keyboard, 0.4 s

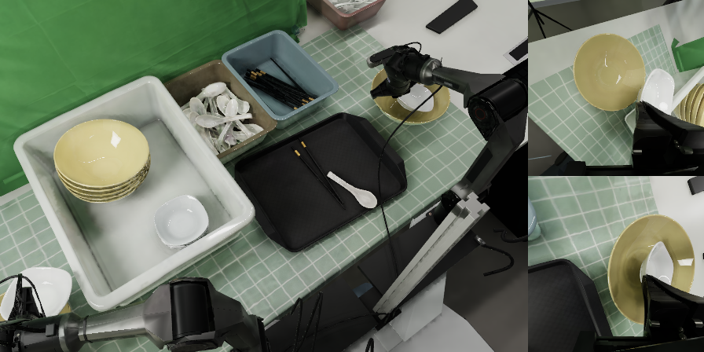R 362 962 831, 23 90 37, 91 -33 24, 3. L -440 873 191, -37 87 32, -5 -36 93, 3. Camera 1073, 0 86 51, 100 0 0

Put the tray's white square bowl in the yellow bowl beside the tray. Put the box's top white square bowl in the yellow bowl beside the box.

R> f11 s1 x3 L> a25 f43 s31 k1 q4 l4 x3
